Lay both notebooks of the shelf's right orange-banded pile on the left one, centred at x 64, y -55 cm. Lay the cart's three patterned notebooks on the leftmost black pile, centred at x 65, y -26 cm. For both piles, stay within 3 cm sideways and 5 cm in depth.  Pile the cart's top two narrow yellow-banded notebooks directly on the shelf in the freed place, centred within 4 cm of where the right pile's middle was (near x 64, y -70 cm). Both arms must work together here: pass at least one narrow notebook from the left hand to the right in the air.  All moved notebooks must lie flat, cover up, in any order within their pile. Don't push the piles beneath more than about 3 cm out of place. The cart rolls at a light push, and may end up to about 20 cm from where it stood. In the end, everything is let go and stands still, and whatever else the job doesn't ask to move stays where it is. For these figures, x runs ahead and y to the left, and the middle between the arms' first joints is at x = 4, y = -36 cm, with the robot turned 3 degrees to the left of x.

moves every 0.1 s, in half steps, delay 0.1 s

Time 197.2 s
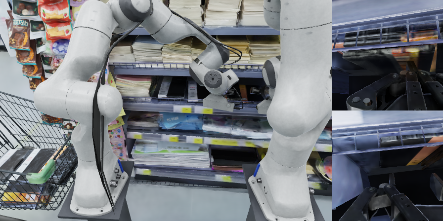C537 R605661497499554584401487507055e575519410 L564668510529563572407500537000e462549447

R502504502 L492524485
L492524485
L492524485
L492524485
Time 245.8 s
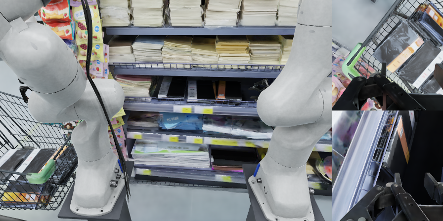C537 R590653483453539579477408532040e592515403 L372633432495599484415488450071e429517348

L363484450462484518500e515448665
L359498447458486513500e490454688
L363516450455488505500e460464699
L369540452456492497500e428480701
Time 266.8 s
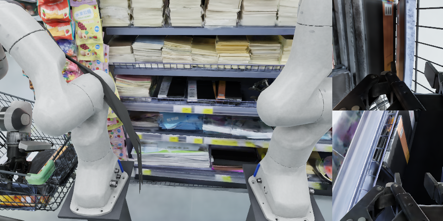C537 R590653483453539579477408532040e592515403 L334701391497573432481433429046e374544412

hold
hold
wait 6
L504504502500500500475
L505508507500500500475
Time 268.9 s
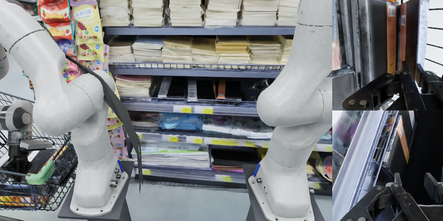C537 R590653483453539579477408532040e592515403 L335701392497574432480433428014e374544412

L500512504
L498510500
L498506498
L498506498
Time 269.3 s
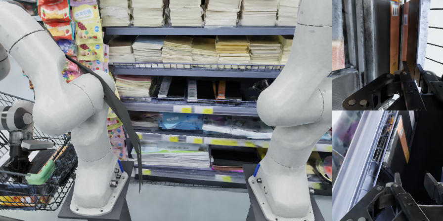C537 R590653483453539579477408532040e592515403 L335702393497573432481433428013e374544413

L498506498
L498504498
L498504498
L498504498
L498504498
L498504498
L498504498
L498504498
L504480515
L508458531
L509430545500506500490
L507404557502514502490
L504394553504518502490
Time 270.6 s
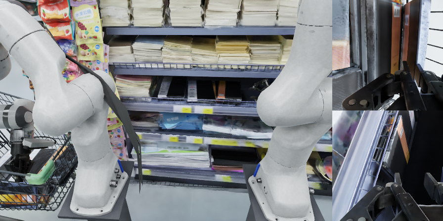C537 R590653483453539579477408532040e592515403 L335701396498573432482433428013e375543413

L503378547506524503490
L504370535506528503490
L503366527506530503490
L503362523505534505490
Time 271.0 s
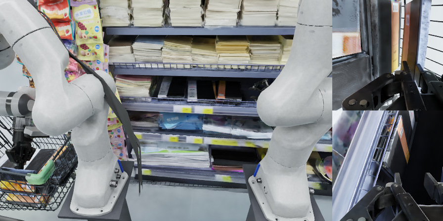C537 R590653483453539579477408532040e592515403 L335691405491576435477435428013e382535412

L501360522505540507490
L502364520505542509490
L510366521505544509490
L517368524503546510490
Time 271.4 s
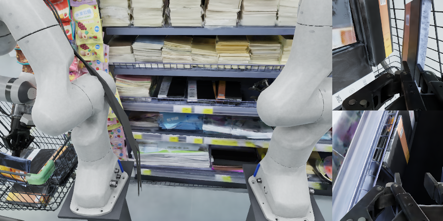C537 R590653483453539579477408532040e592515403 L334676410479577440468436430013e393525408

L521380523503544508490
L531384526499544510490
L537386527495546511490
L538396523495542511490
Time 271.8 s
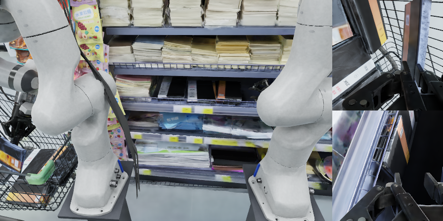C537 R590653483453539579477408532040e592515403 L336663415467577445459436436013e406517402

L544394521490544515490
L548392518486544516490
L545398513484540516490
L555402513484542518490
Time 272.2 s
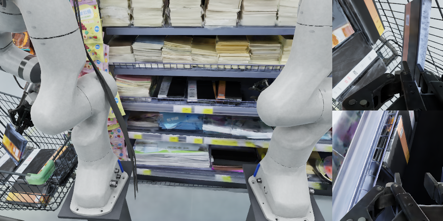C537 R590653483453539579477408532040e592515403 L342653422454574450451432445013e418512397

L563408513483542522490
L558420507484536520490
L566432504483536522490
L572442501485534524490
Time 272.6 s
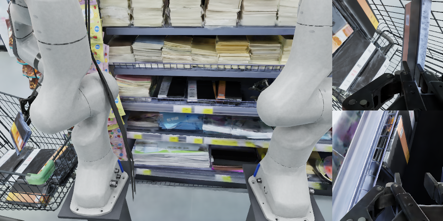C537 R590653483453539579477408532040e592515403 L350646426443568455447427456013e430510392

L573452499487530525490
L581462498489528527490
L585470496491524529490
L589478494491524529490
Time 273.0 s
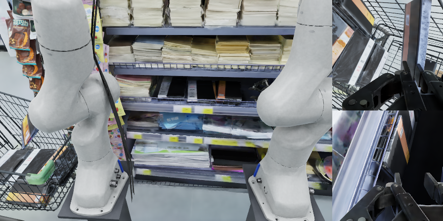C537 R590653483453539579477408532040e592515403 L363642430430560461448420470013e439510387

L565478492493518525490
L563480493495518526490
L563480495495518526490
L575484499493520527490
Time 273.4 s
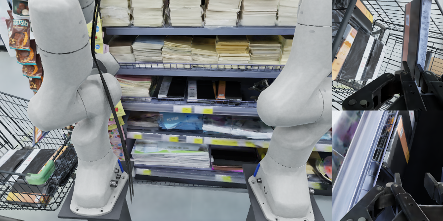C537 R590653483453539579477408532040e592515403 L375642432422552466453415478013e444510387

L557486497495516524490
L561490499493516525490
L564492500493516525490
L576496503493518527490
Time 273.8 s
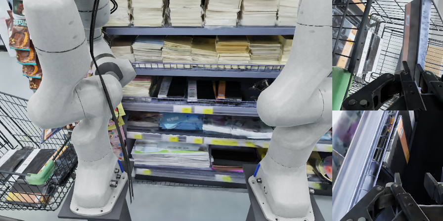C537 R590653483453539579477408532040e592515403 L386642433414544473459410484013e445511389

L562494507493516521490
L567496510495516522490
L571494510495518522490
L581492514495520524490
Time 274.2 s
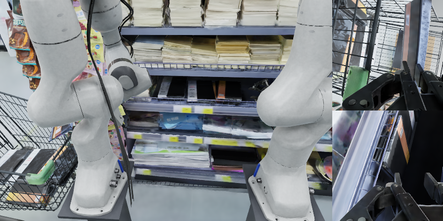C537 R590653483453539579477408532040e592515403 L397643434409536480465407491013e444511397

L561492509496516520490
L565492510496518518490
L569488510498522518490
L571484510498526518490
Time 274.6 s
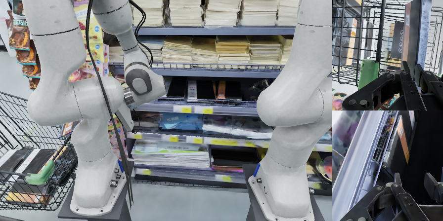C537 R590653483453539579477408532040e592515403 L408644436405529488471404496013e441514408

L583478512500532516490
L587474512502538514490
L575472513503534512490
L575466513505538513490
